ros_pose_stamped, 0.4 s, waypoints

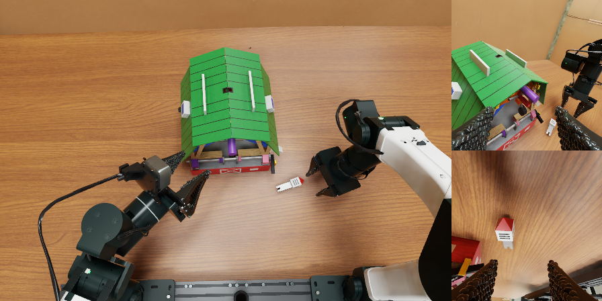R 241 -183 77, -13 38 -91, -93 -36 -2, 45. L 239 94 250, 73 -68 -7, -65 -72 24, 59. Camera 67 33 789, 35 0 -94, -2 -100 0
right_pose: {position: {x: 0.2410, y: -0.1831, z: 0.0774}, orientation: {x: -0.807, y: 0.553, z: 0.166, w: 0.124}}
right_gripper: {position: 0.0448}
left_pose: {position: {x: 0.2387, y: 0.0939, z: 0.2502}, orientation: {x: 0.709, y: -0.183, z: 0.598, w: 0.326}}
left_gripper: {position: 0.0594}

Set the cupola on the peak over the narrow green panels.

right_pose: {position: {x: 0.2599, y: -0.1807, z: 0.0647}, orientation: {x: -0.778, y: 0.572, z: 0.215, w: 0.147}}
right_gripper: {position: 0.0443}
left_pose: {position: {x: 0.2356, y: 0.0950, z: 0.2374}, orientation: {x: 0.714, y: -0.181, z: 0.594, w: 0.322}}
left_gripper: {position: 0.0598}
